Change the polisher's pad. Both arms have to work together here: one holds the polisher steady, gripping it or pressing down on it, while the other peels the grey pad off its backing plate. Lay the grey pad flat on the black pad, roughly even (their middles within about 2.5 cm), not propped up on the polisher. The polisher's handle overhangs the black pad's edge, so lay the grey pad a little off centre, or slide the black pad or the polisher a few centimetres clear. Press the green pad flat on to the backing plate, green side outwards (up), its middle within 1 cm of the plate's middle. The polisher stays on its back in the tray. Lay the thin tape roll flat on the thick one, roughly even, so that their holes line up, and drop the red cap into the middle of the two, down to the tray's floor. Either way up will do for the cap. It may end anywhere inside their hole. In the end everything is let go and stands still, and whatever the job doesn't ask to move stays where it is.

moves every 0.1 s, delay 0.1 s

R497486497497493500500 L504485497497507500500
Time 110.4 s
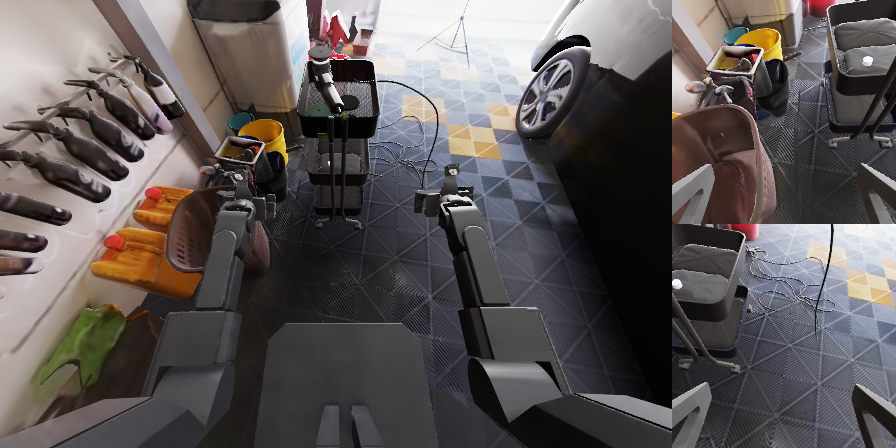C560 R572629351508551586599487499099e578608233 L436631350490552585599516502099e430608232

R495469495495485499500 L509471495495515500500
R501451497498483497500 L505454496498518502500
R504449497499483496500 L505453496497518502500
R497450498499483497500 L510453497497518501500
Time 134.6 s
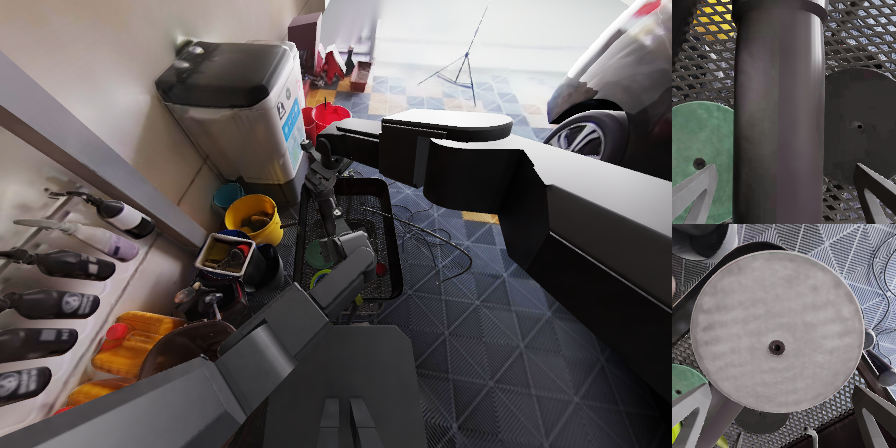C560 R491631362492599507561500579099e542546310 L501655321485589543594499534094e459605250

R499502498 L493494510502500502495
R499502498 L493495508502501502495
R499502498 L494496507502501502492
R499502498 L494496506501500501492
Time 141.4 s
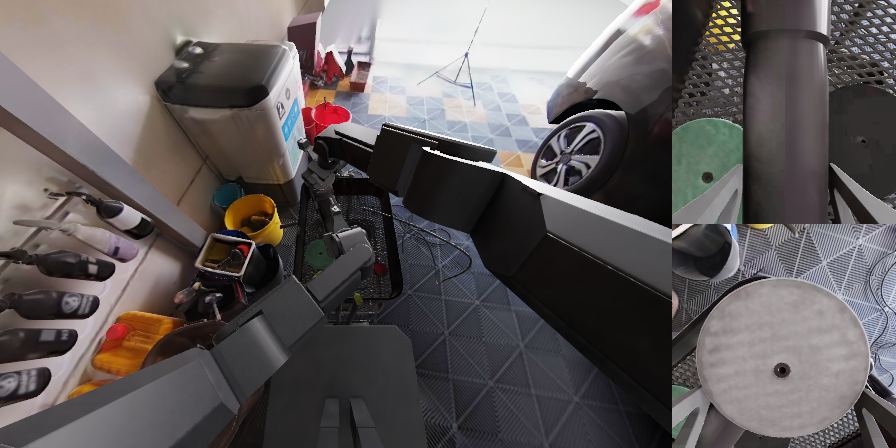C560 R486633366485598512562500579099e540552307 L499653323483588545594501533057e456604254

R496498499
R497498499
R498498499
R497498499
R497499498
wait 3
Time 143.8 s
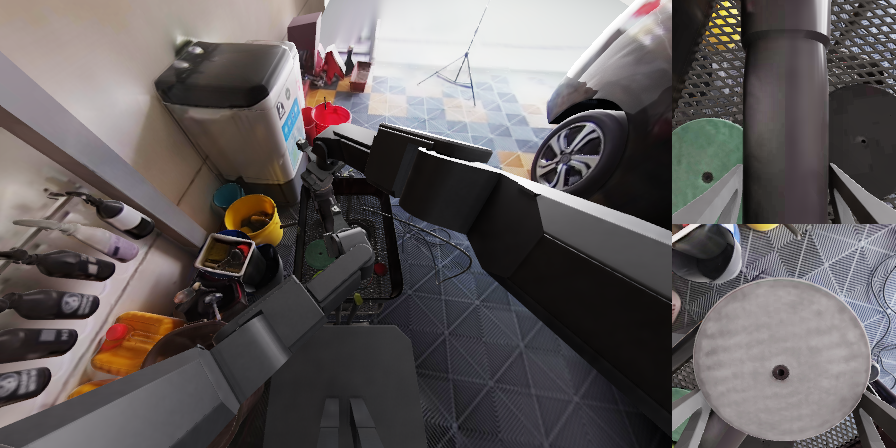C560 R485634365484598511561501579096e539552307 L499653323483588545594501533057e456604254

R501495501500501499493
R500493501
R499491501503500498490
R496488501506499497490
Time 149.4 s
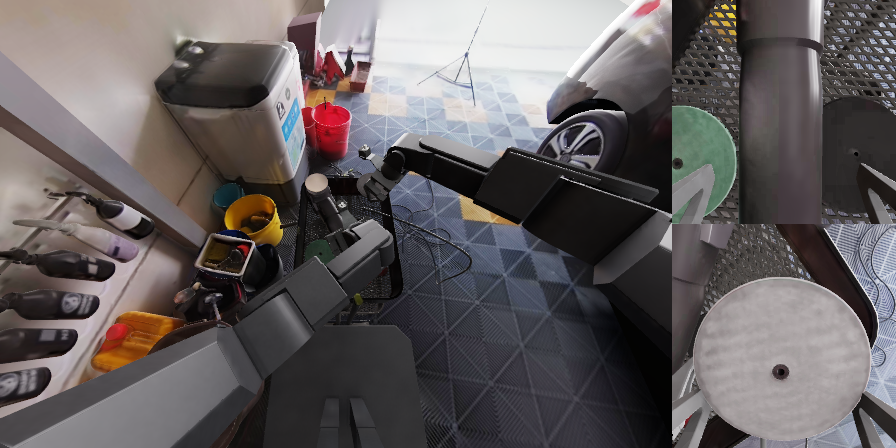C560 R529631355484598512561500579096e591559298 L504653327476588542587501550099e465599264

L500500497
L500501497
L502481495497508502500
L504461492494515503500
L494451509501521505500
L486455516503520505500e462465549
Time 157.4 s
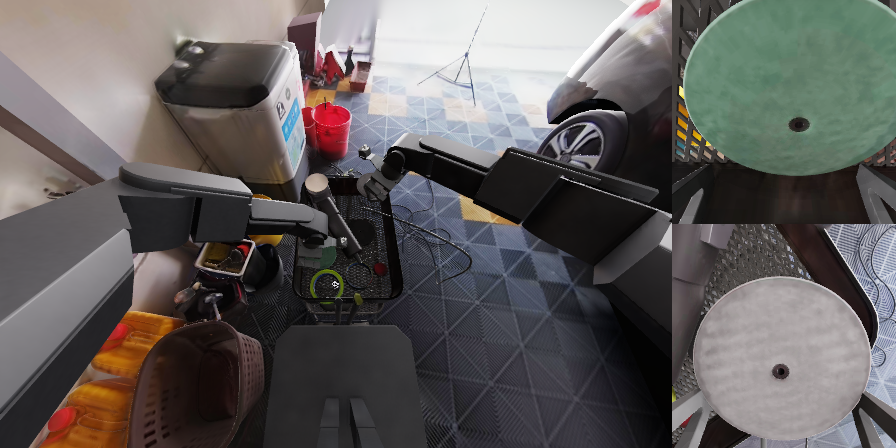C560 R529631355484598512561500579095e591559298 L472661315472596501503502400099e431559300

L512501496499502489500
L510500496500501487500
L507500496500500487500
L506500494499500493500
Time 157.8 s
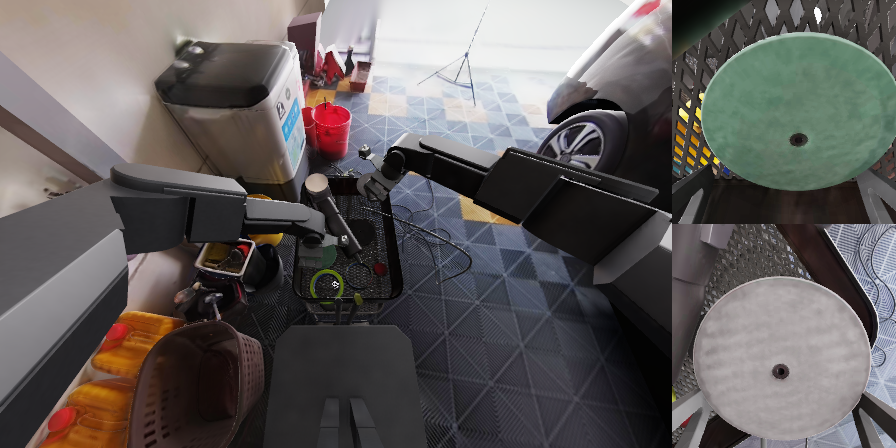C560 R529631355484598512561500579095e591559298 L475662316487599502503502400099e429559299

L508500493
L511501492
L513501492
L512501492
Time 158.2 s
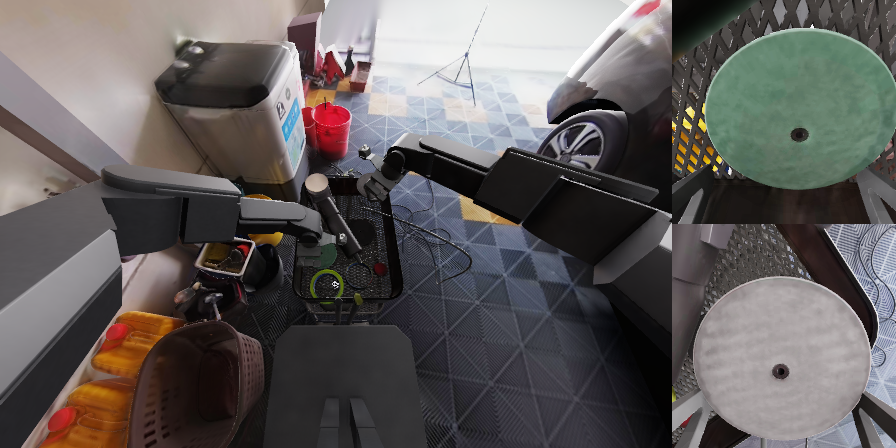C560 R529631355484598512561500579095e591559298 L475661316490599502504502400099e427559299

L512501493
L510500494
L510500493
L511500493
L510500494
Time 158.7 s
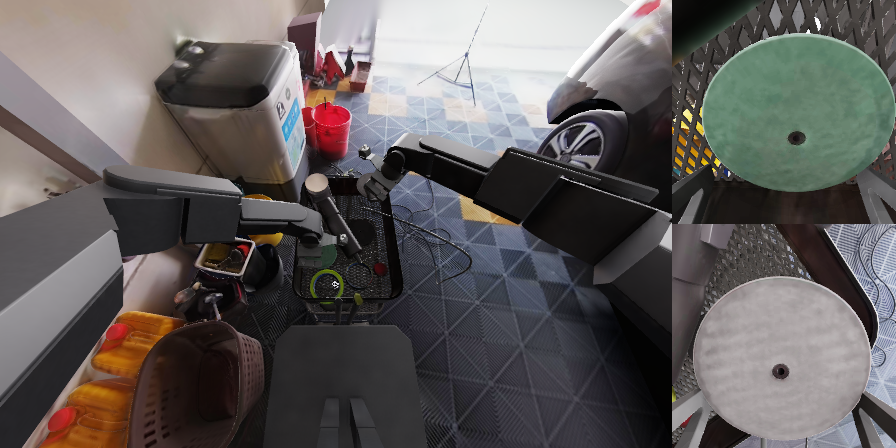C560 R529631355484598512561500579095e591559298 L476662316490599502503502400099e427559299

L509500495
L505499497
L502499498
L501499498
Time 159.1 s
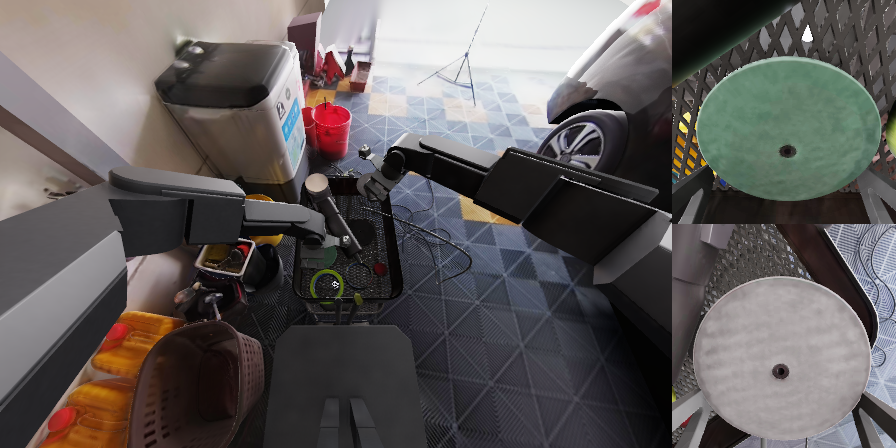C560 R529631355484598512561500579095e591559298 L478662315491600501502501400099e428560299

hold
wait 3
L502499500
L503499500
L503499500
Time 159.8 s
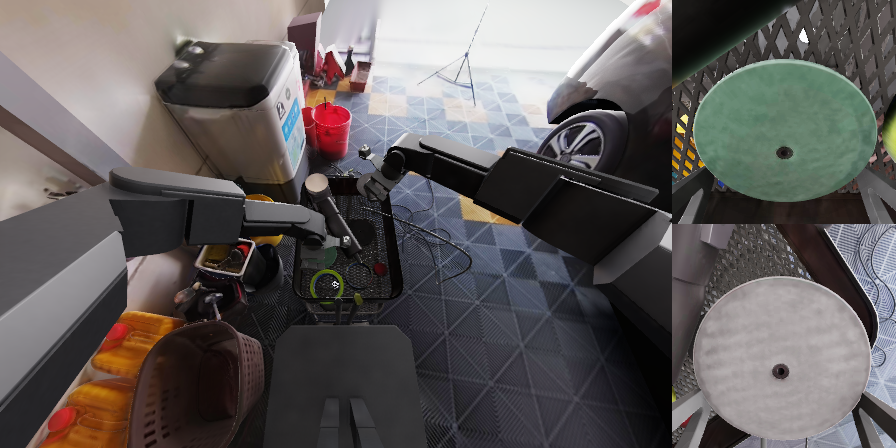C560 R529631355484598512561500579095e591559298 L479662314491600501502501400099e429560299

L502499500
L500499501500500500493
L500499501500500500493
L500499501500500500486
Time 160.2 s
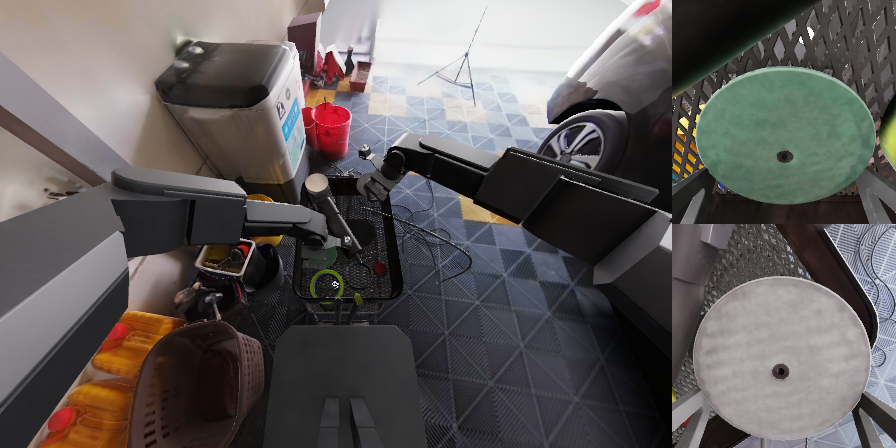C560 R529631355484598512561500579095e591559298 L479662314491600501502501400097e429560299

L500499501500500500493
L500499501500500500493
L499490500500500500493
L497482499
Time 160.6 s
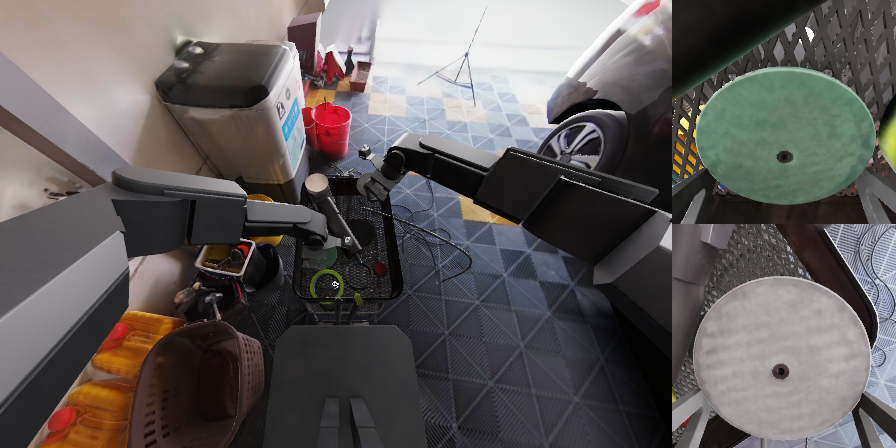C560 R529631355484598512561500579095e591559298 L479662314491600501502501400096e429560299

L498471501
L494463505
L503458506
L510457508
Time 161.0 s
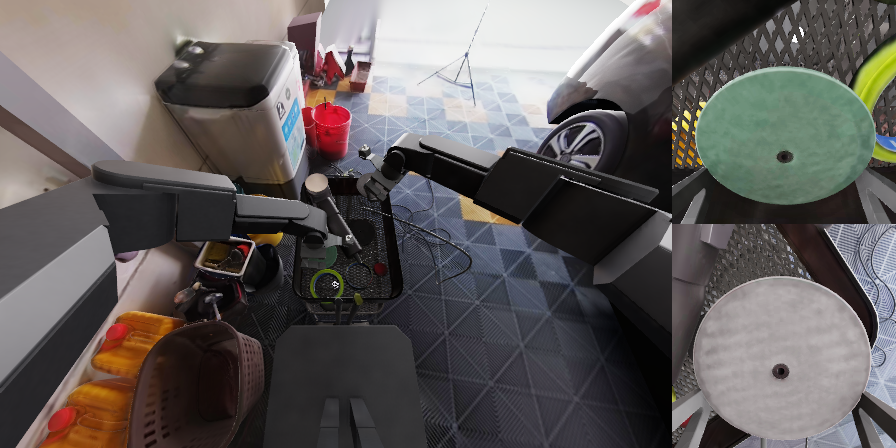C560 R529631355484598512561500579095e591559298 L480653312490600499502499400096e425556299

L507449514
L499442519e480470504
L491440528503500499490e477465503
L490445529503499498490
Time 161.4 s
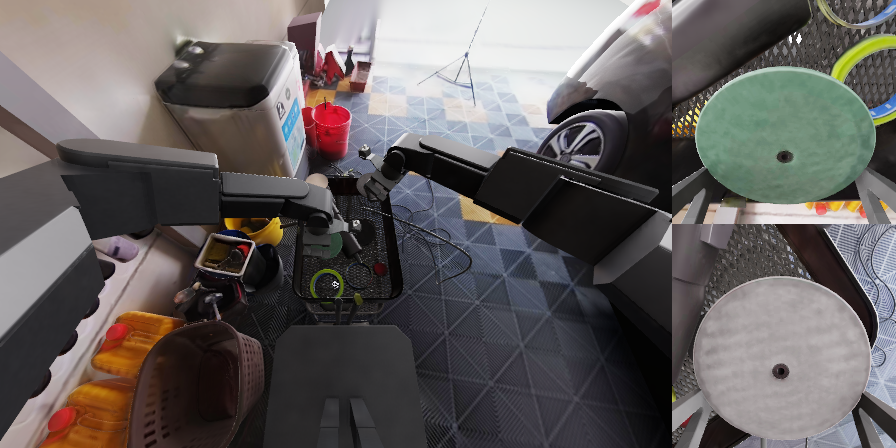C560 R529631355484598512561500579095e591559298 L483636314491600498501498400096e422548301

L489459532503494500490
L489470532503488500490
L486484534503483501490
L483490537502481501490e499483504
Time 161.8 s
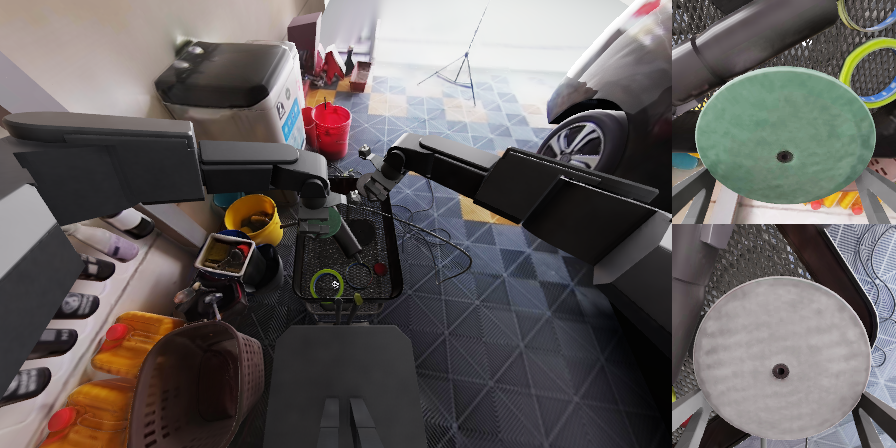C560 R529631355484598512561500579095e591559298 L482623323493600498510499401096e418540302

L482494542502480502490e503484505
L481495545504480503490
L486499542502480502490
L490499539501481501490
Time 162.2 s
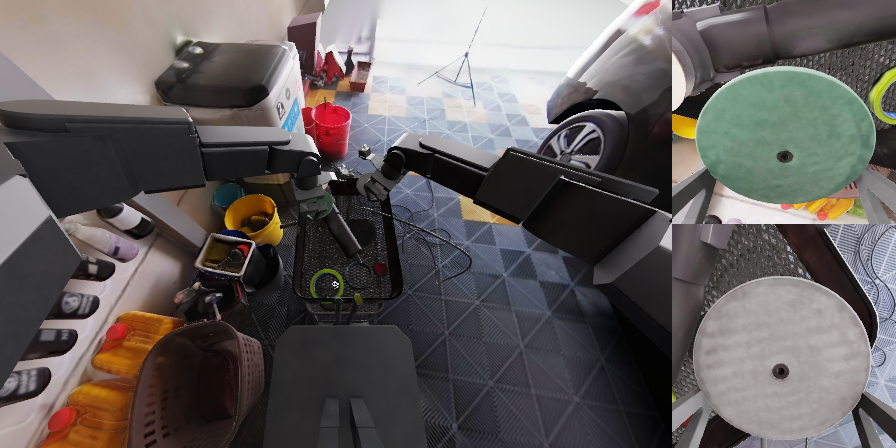C560 R529631355484598512561500579095e591559298 L477622336493600496537499407096e419538303

L493498527502488501490
L492498523502489501490
L491500523501488501490e509492505
L491500525501488500490e511492506
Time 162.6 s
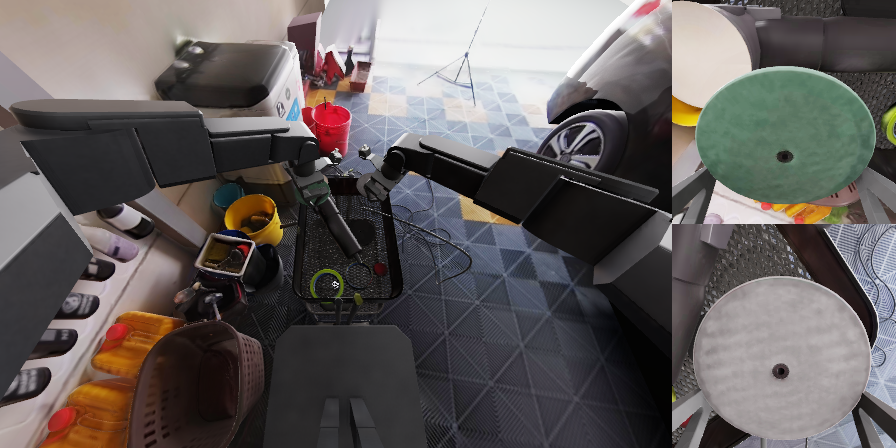C560 R529631355484598512561500579095e591559298 L475623345494600495553499415096e422538305

L490498518502494502490
L491493519502493502490
L493493519502493501490
L495493519502494501490
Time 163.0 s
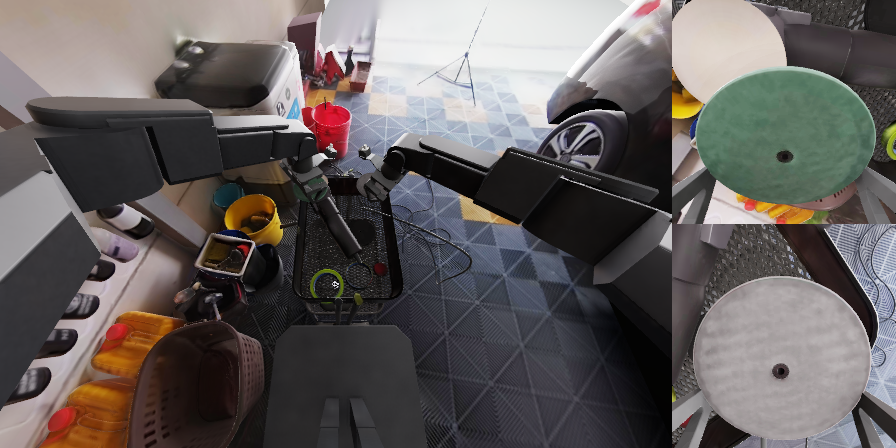C560 R529631355484598512561500579095e591559298 L473625349494600494562499422096e425538306

L495493516502494501490
L496493515502494500490
L496493514502495500490e506490504
L495494514502495501490e507490504
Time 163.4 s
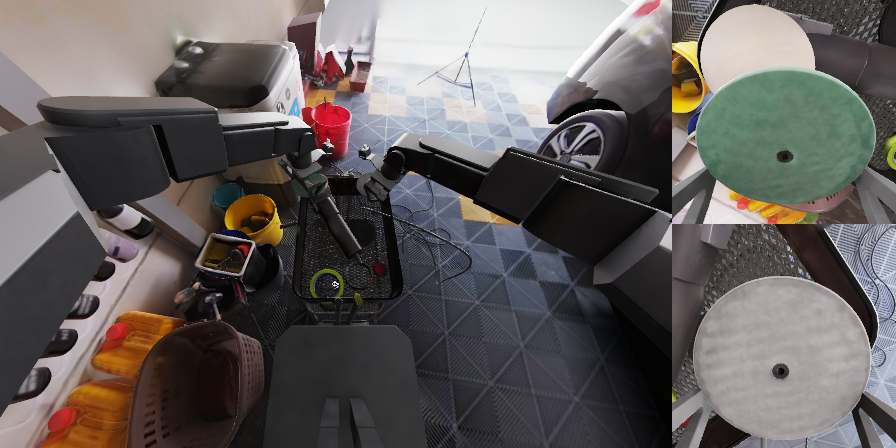C560 R529631355484598512561500579095e591559298 L472625353495600493568498426096e427539307

L493493515502497503490
L495492512502498501490
L495492509
L495491508
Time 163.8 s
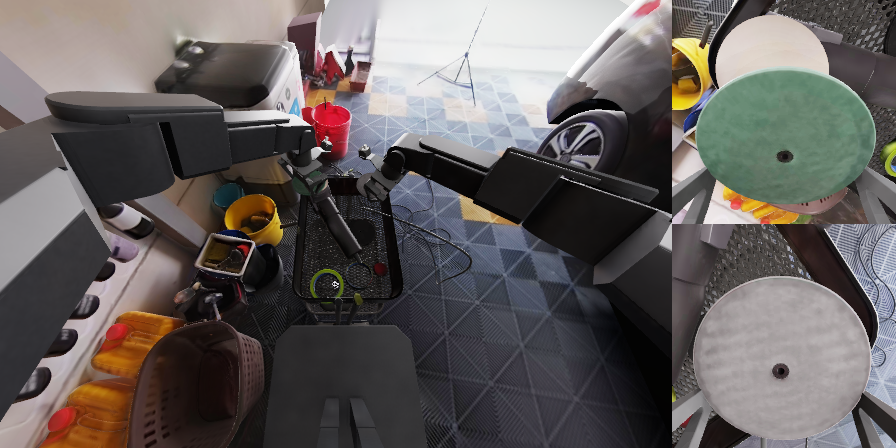C560 R529631355484598512561500579095e591559298 L472626355495600493570499429096e429538307

L496491508
L495491508
L495491508
L496493506
L496497503
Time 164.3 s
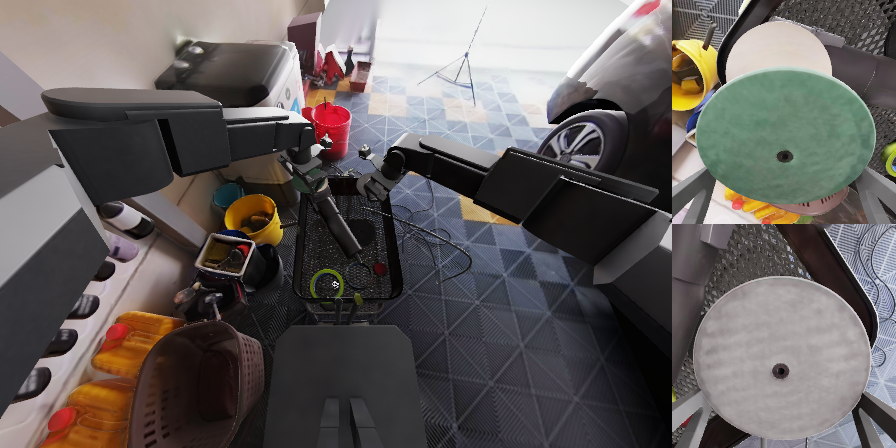C560 R529631355484598512561500579095e591559298 L472624356495600495570500429096e429537308

L497499500
L498499500
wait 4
L504504505
L508508509500500501490
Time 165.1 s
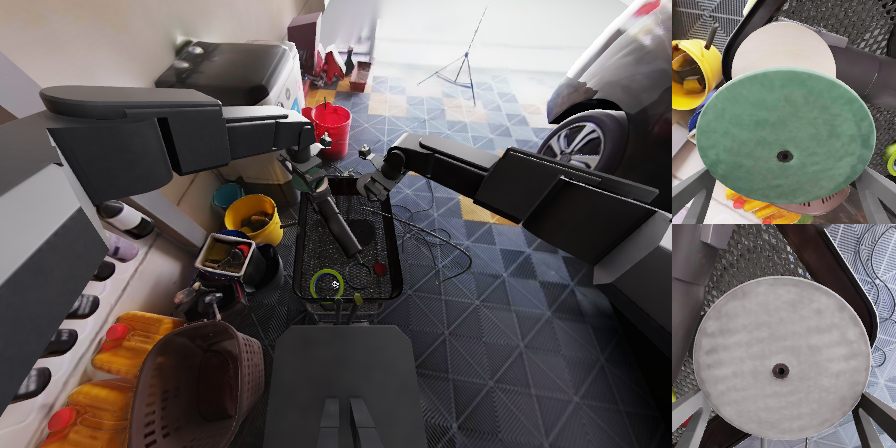C560 R529631355484598512561500579095e591559298 L471624357494600495570500429096e430537308

L512511510
L514508503
L509510500499500501490
L506512499
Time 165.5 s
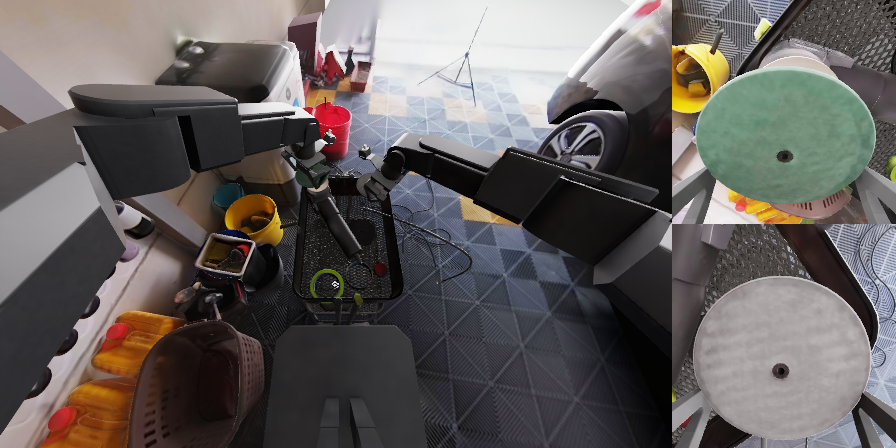C560 R529631355484598512561500579095e591559298 L473625361493600496571502429096e435537309

L508514498
L510514496
L508513496498500501490
L506513495
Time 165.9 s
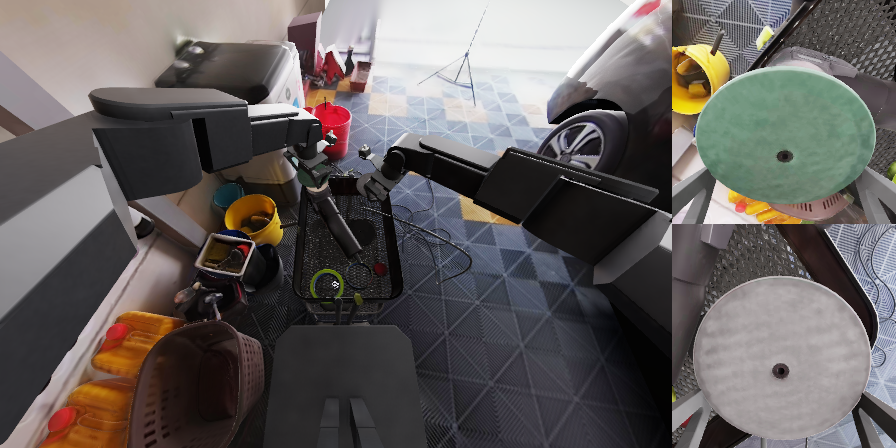C560 R529631355484598512561500579095e591559298 L475627363493600496571502430096e439539310

L505514493
L504514492
L503511492
L505508493
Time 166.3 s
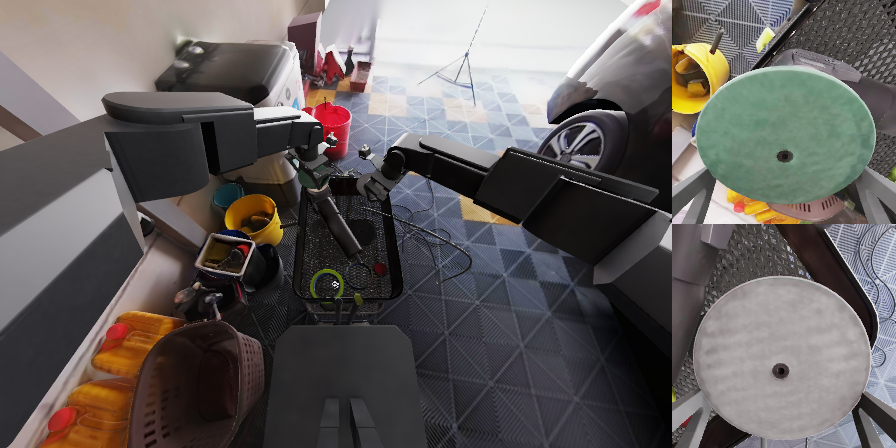C560 R529631355484598512561500579095e591559298 L475629363492600496572503430096e441540310

L505507494
L505507494
L505507494
L505506494
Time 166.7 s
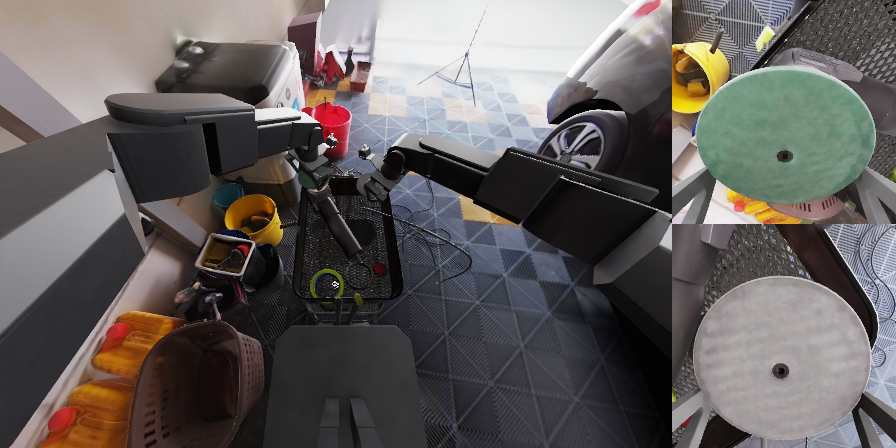C560 R529631355484598512561500579095e591559298 L475629363492600495572502430096e441540310

L502503496
hold
hold
hold
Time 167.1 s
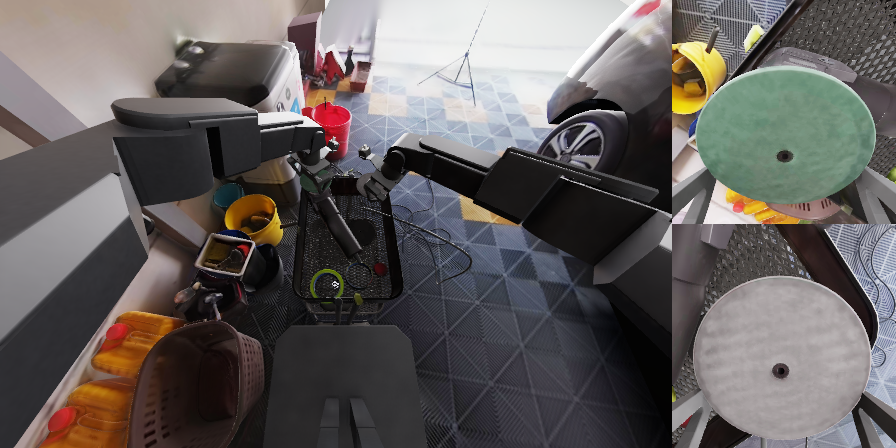C560 R529631355484598512561500579095e591559298 L476631362492600495571502430096e442541310

L500500500
L500501500
L500503499
L500504498
L501504498
L501505498
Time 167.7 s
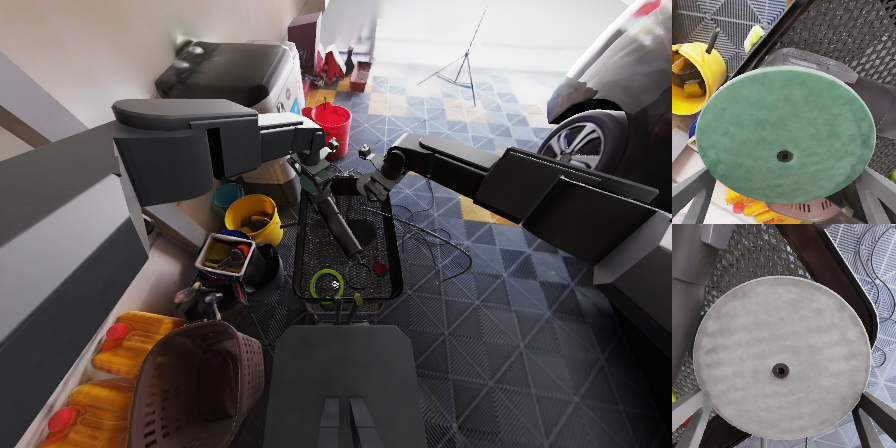C560 R529631355484598512561500579095e591559298 L476631362492600495571502430096e442542309

L500506498
L500507497
L499508496
L500500500500500500490
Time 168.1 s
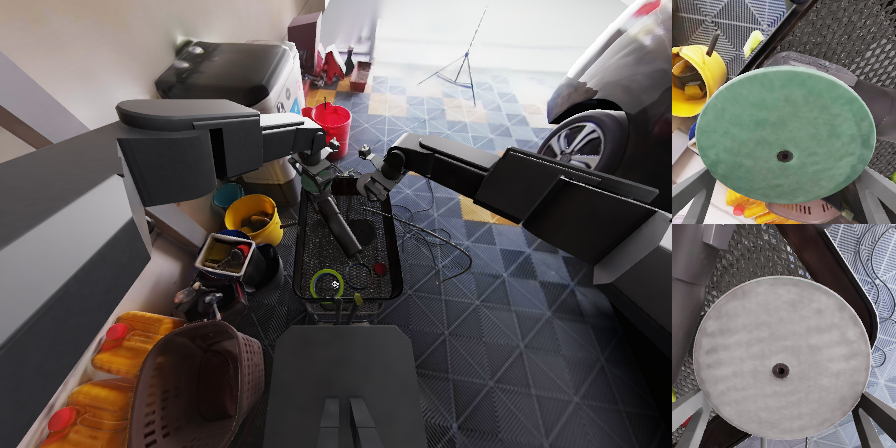C560 R529631355484598512561500579095e591559298 L477632362493600496571502429096e443542310

hold
hold
hold
L500500500500500500514
L500500500500500500505
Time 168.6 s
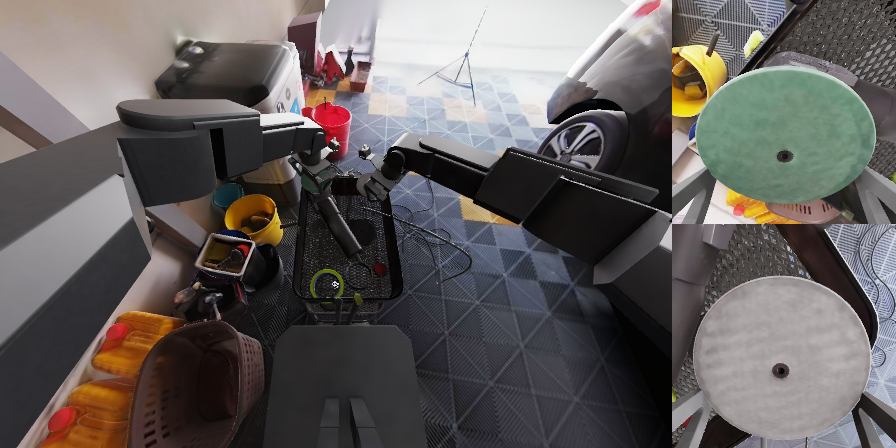C560 R529631355484598512561500579095e591559298 L477632362493600496571502429096e443542310

hold
hold
hold
hold
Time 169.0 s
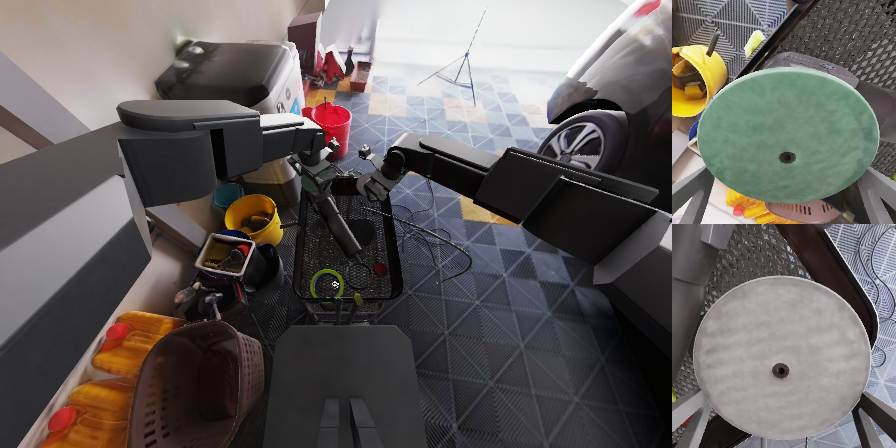C560 R529631355484598512561500579095e591559298 L476632362493600496571502430099e442542309

L496497495
L491496490
L483482482
L473469480
L483468481502497498500
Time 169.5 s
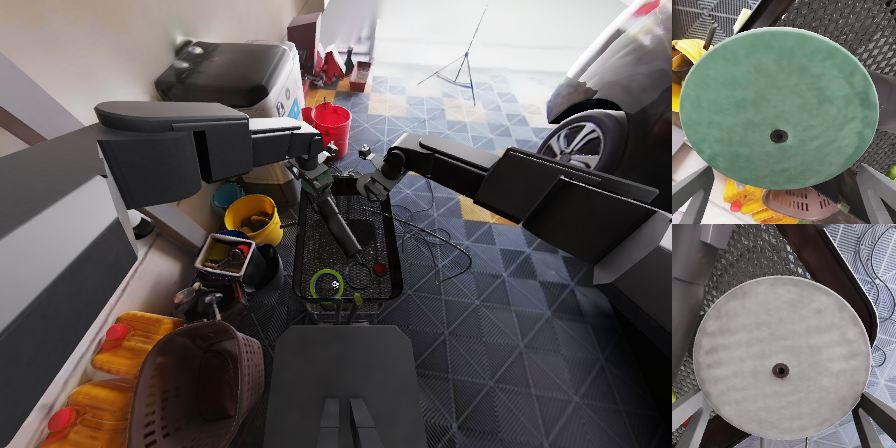C560 R529631355484598512561500579095e591559298 L473631356492600494572502430099e436541308

L498470486505492496500
L514482482504489493500
L520489480504487492500
L517494481505484493500
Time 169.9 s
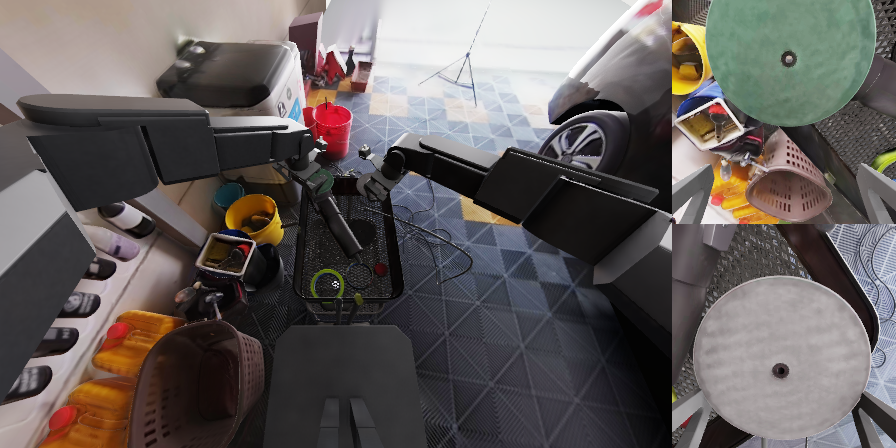C560 R529631355484598512561500579095e591559298 L471624351495600500582504442099e423538305

L517501476503484493500
L518501475503485492500
L518499478504485492500
L516498479504484492500
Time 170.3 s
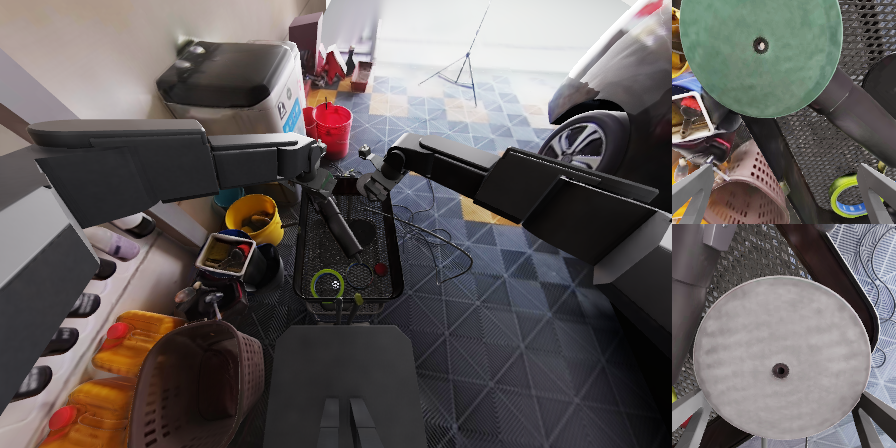C560 R529631355484598512561500579095e591559298 L478625345501600508594502465099e420544302

L517499479503484493500
L517499478503484493500
L520498479504484492500e501531485
L525497477504485491496
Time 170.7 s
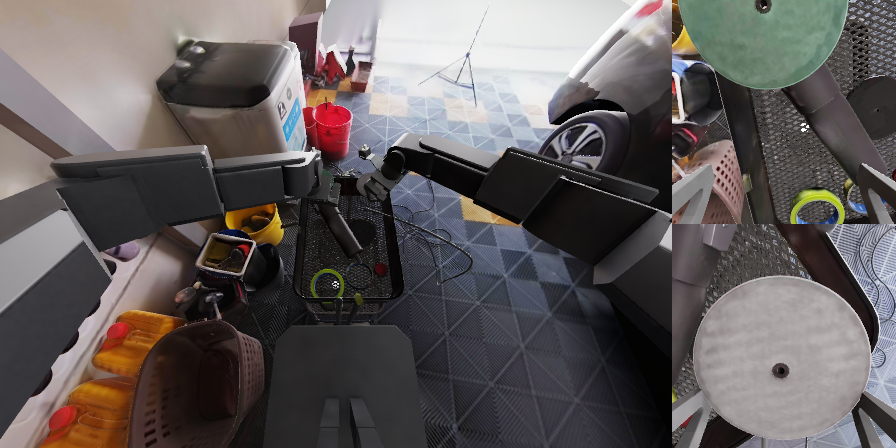C560 R529631355484598512561500579095e591559298 L482626338504599517600497491099e420554298

L528498478504485491500
L525497479504485492500
L524496481504484492500
L523497481504484492500
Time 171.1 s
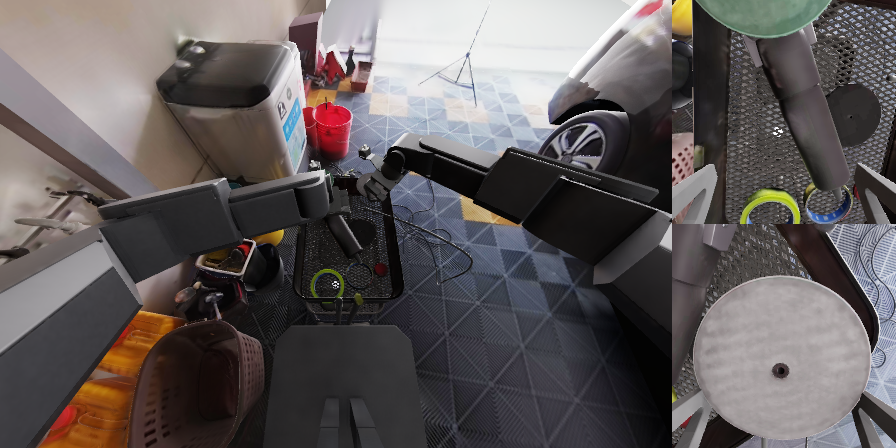C560 R529631355484598512561500579095e591559298 L489628330507597525598489515095e424568291

L523498482505484492500
L521499483505484492500
L519500484504483491500
L518505484503485492500
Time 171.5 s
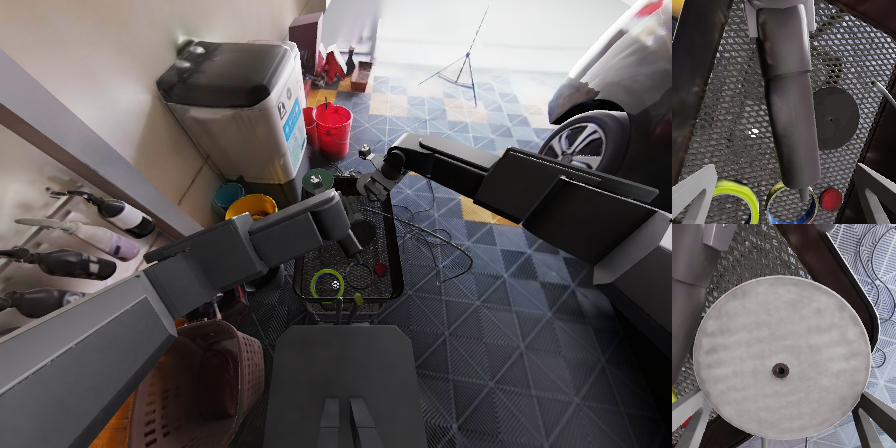C560 R529631355484598512561500579095e591559298 L495629325506593537591480536095e433584280

L521514477498487492500
L512509488499493497500
L505510497499497498500
L497509507
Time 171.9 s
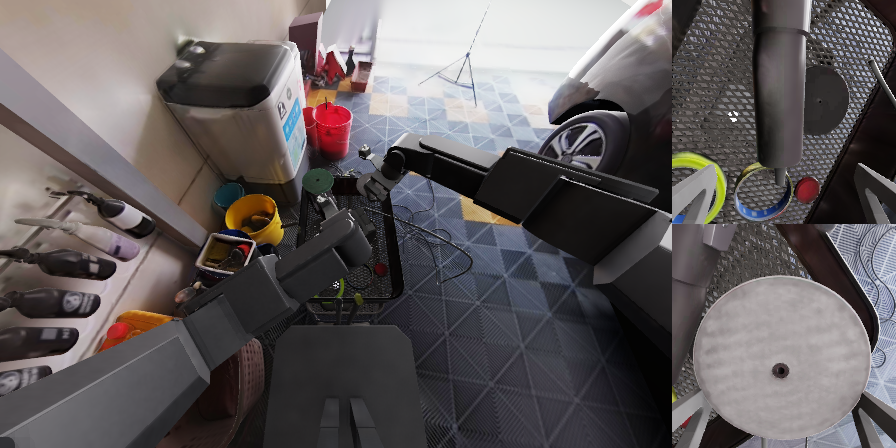C560 R529631355484598512561500579095e591559298 L503633318508592538584473547095e444598265

L498513501
L502513497
L500508500e509506487
L499506502e508505488
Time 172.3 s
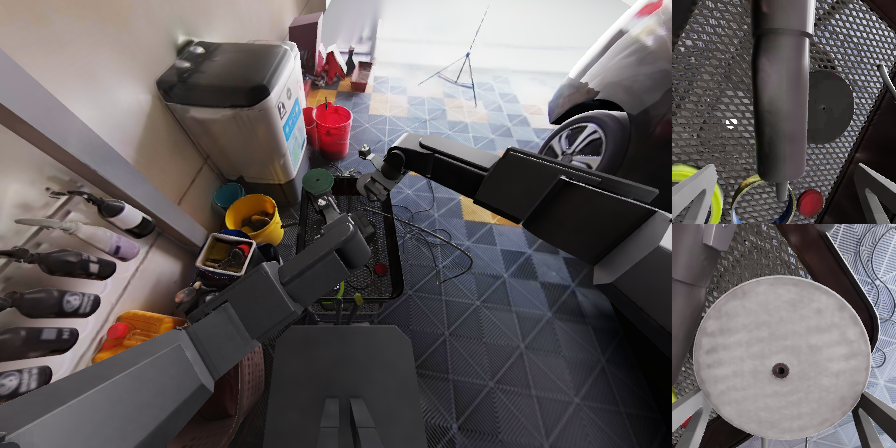C560 R529631355484598512561500579095e591559298 L503637319507591540584473547095e446600261

L502509498497498499500
L501508499
L500505502
L499504501
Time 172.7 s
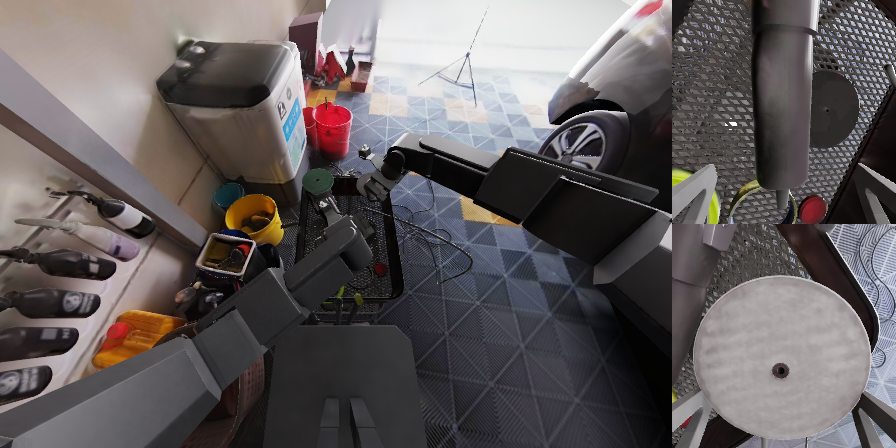C560 R529631355484598512561500579095e591559298 L504640319507592540584473548095e448602258

L499502499e503503491
Le503502493
hold
hold
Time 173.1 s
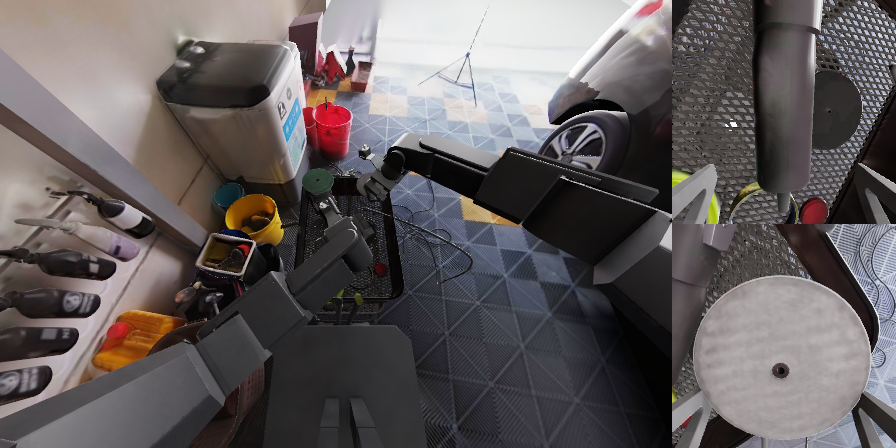C560 R529631355484598512561500579095e591559298 L504641319506592540584474548095e449603256

L499499502
L498498503
L499498502
L499498502
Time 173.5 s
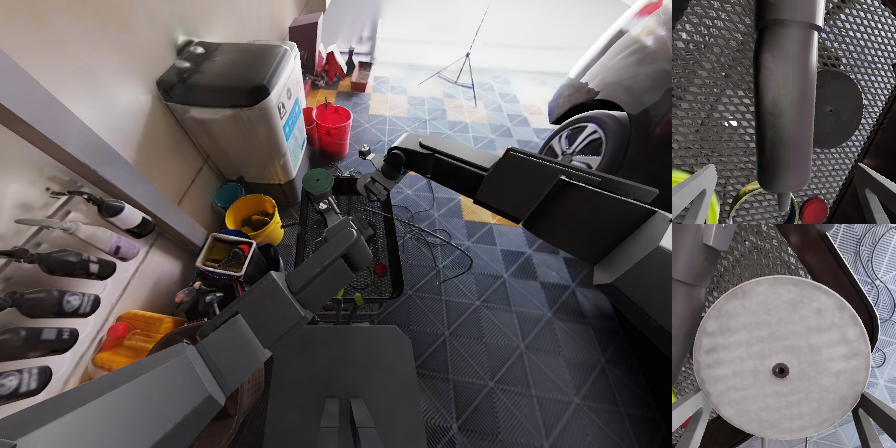C560 R529631355484598512561500579095e591559298 L504642319507592539583473549095e449603256

L499498502
L500498501
L500498501
L500498501
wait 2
L501507503501501499494
L502516507501501499494
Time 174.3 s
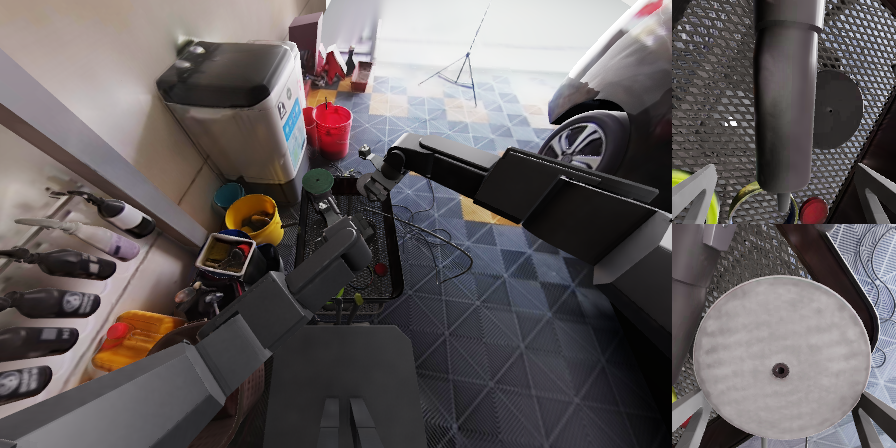C560 R529631355484598512561500579095e591559298 L504641320507591540583472548094e450603256

L501524504498499500494
L502528501497500500500
L502526503
L500525503
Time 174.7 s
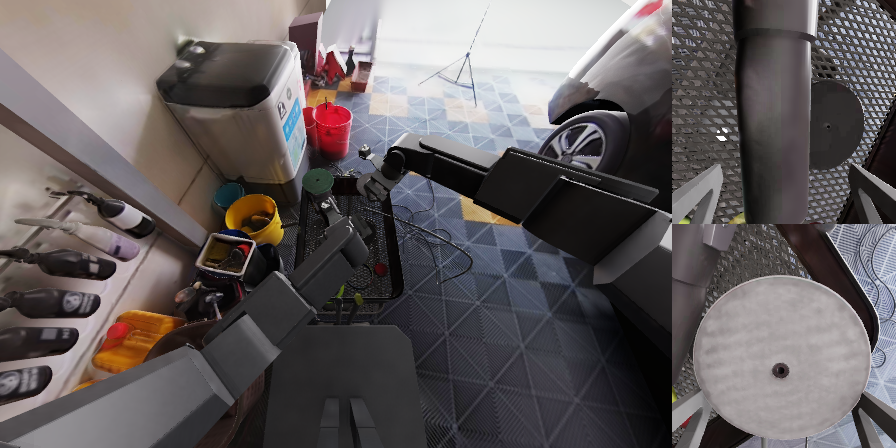C560 R529631355484598512561500579095e591559298 L505648324509591541584471546087e452604254

L500517498
L501509495498500500493
L501503496499500500493
L501502496499500500486
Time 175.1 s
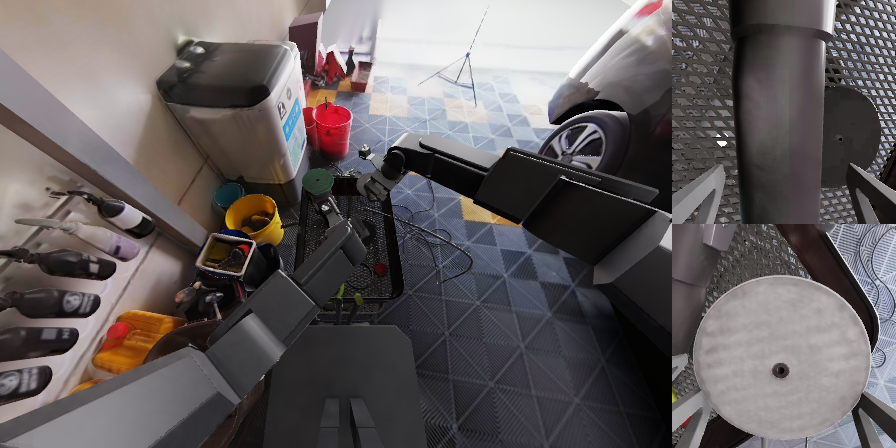C560 R529631355484598512561500579095e591559298 L504653326508591540584472546082e454604254

L501502496499500500486
L502501496499500500486
L502501496499500500486
L502500497499500499486
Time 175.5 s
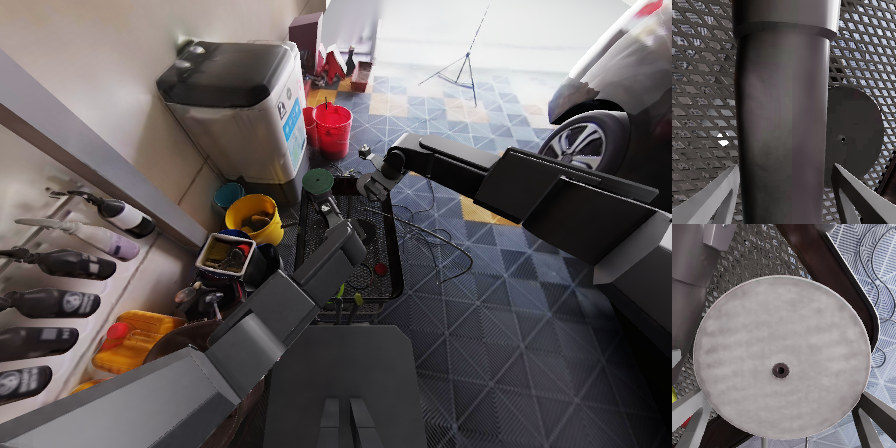C560 R529631355484598512561500579095e591559298 L504654325508591540584473547060e454604254

L503499498500500499489
L502499498500500499493
L503499498499500499493
L498499497500504500493
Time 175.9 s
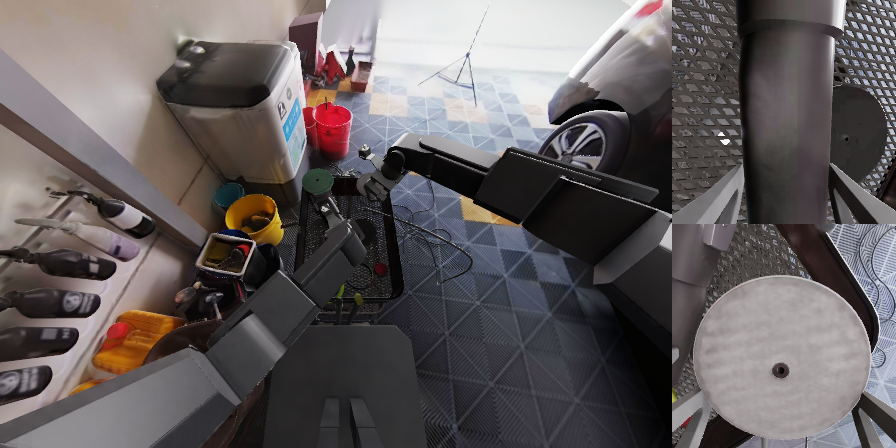C560 R529631355484598512561500579095e591559298 L504654325507591540584472547057e453604253

L495499495500507500490
L490500494500509500490
L488500494500509501490
L490500496500506501490
